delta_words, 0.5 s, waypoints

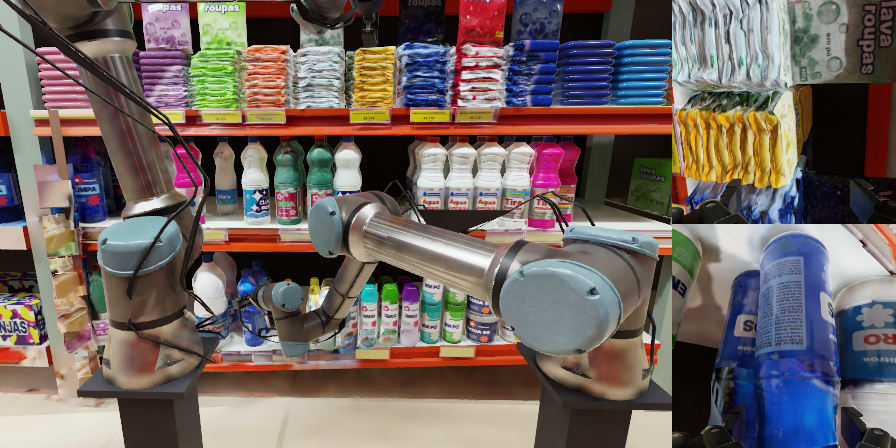R -277 524 1191, -51 35 78, -82 8 -57, 78. L 92 -235 1028, 21 24 95, 5 -97 23, 87. Camera 279, 0 23 97, 100 0 0

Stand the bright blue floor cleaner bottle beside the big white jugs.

R left 1 down 2 away 2 tipaway 2 cw 36 tipleft 2 open 1 L right 0 open 1
